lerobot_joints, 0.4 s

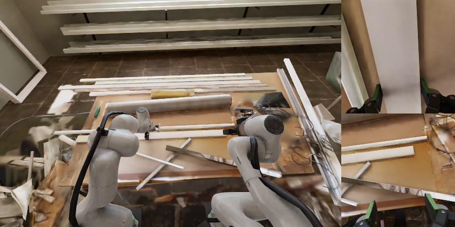R joints -3 -64 -9 -160 -4 125 -5, 346 -368 409, 49 0 -87, -2 -100 -2, 88. L joints -16 37 3 -108 -4 146 83, 617 172 11, 0 0 -100, -100 3 0, 70. Camera -111 -1 1145, 65 -3 -76, -7 -100 -2
{"right_j1.pos": -3.3, "right_j2.pos": -63.6, "right_j3.pos": -8.5, "right_j4.pos": -159.5, "right_j5.pos": -4.0, "right_j6.pos": 125.1, "right_j7.pos": -4.7, "right_grip.pos": 100, "left_j1.pos": -15.6, "left_j2.pos": 37.5, "left_j3.pos": 3.2, "left_j4.pos": -108.1, "left_j5.pos": -3.6, "left_j6.pos": 145.7, "left_j7.pos": 83.2, "left_grip.pos": 79}

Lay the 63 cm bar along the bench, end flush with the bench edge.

{"right_j1.pos": -3.3, "right_j2.pos": -63.6, "right_j3.pos": -8.5, "right_j4.pos": -159.5, "right_j5.pos": -4.0, "right_j6.pos": 125.1, "right_j7.pos": -4.7, "right_grip.pos": 100, "left_j1.pos": -15.5, "left_j2.pos": 35.5, "left_j3.pos": 3.2, "left_j4.pos": -108.2, "left_j5.pos": -3.4, "left_j6.pos": 143.4, "left_j7.pos": 83.0, "left_grip.pos": 91}
